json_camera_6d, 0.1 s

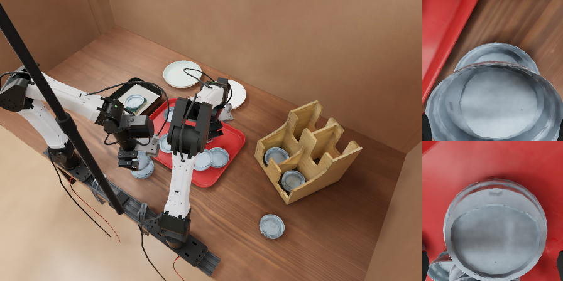R -27 -45 1144, -25 44 86, 42 85 -32, 95. L -263 65 1042, 11 58 81, -5 82 -58, 88. Camera 965, 0 -58 -81
{"right": {"position": [-0.027, -0.045, 1.144], "rotation": [0.872, -0.285, 0.398, 0.422, 0.850, -0.315], "gripper": 0.095}, "left": {"position": [-0.263, 0.065, 1.042], "rotation": [0.993, -0.024, -0.112, -0.045, 0.816, -0.576], "gripper": 0.088}}

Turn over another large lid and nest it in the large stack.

{"right": {"position": [-0.027, -0.034, 1.166], "rotation": [0.835, -0.346, 0.428, 0.484, 0.832, -0.272], "gripper": 0.095}, "left": {"position": [-0.261, 0.079, 1.059], "rotation": [0.998, 0.012, -0.061, -0.045, 0.815, -0.578], "gripper": 0.085}}
